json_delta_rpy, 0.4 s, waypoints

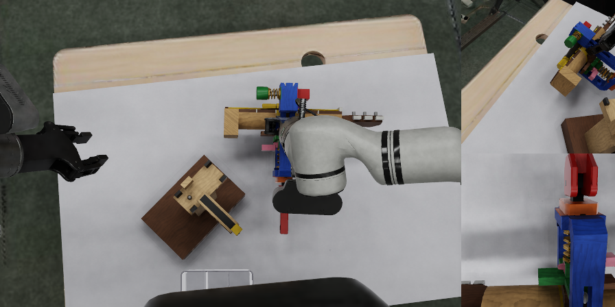R 362 -111 141, 38 -5 -92, 13 99 0, 26. L 319 202 282, 17 -50 -85, -85 -51 13, 38. Camera 147 14 1018, 19 -2 -98, -11 -99 0

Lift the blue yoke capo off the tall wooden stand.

{"right": {"position": {"x": 0.6, "y": 4.1, "z": -14.8}, "rotation": {"roll": 0.1, "pitch": -0.1, "yaw": 0.5}, "grip": 0.00}, "left": {"grip": 0.61}}
